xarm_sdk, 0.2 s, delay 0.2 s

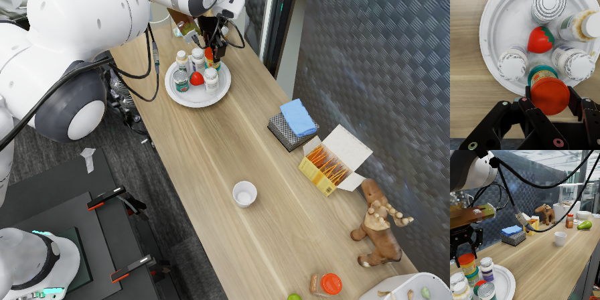R 642 356 103, 0 -1 -100, 0 100 -1, 51. Camera 376 -274 813, 19 40 -90, 90 -44 0
arm.set_servo_cartesian([642.0, 356.1, 103.1, -179.4, -0.3, -179.8])
arm.set_gripper_position(494)

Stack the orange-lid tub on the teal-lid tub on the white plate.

arm.set_servo_cartesian([639.6, 355.1, 102.9, -179.6, 0.3, -179.8])
arm.set_gripper_position(103)
